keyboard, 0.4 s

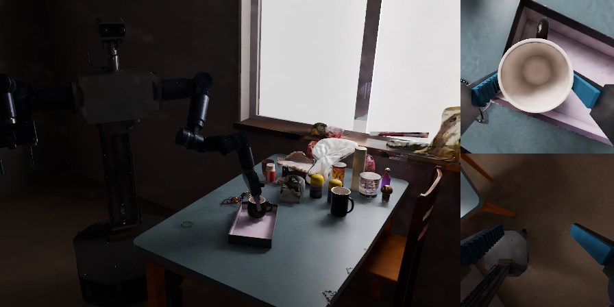R -760 544 1341, 14 96 -24, -91 3 -41, 92. L 113 794 1556, 23 97 5, 18 1 -98, 77. Base. Camera 862, 0 34 94, 100 0 0

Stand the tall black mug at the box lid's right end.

L> a3 r35 s1 z15
